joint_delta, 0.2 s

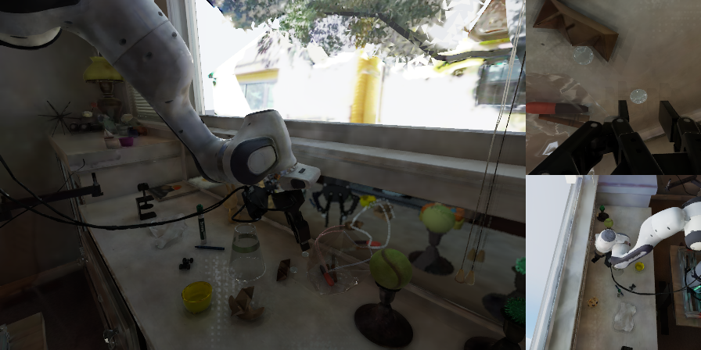R joints 11 27 -16 -117 -4 159 31, 665 -68 42, 27 -16 -95, 50 87 0, 34. Camera 208 -444 396, 63 72 -28, 75 -66 -2

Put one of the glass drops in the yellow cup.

R492529507517507511496499
